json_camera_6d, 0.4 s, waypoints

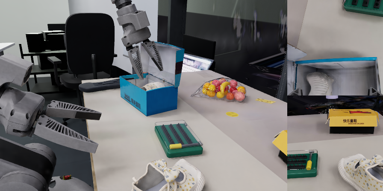R -103 71 476, 92 31 24, 13 35 -93, 119. L 26 -87 832, 37 91 20, -84 42 -33, 74. Camera 358, 0 -94 -35
{"right": {"position": [-0.103, 0.071, 0.476], "rotation": [0.375, -0.882, -0.285, 0.126, 0.354, -0.927], "gripper": 0.119}, "left": {"position": [0.026, -0.087, 0.832], "rotation": [0.385, 0.048, -0.922, -0.845, 0.421, -0.331], "gripper": 0.074}}

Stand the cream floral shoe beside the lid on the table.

{"right": {"position": [-0.103, 0.071, 0.476], "rotation": [0.375, -0.882, -0.285, 0.126, 0.354, -0.927], "gripper": 0.119}, "left": {"position": [0.028, -0.090, 0.842], "rotation": [0.407, 0.096, -0.908, -0.838, 0.434, -0.330], "gripper": 0.075}}
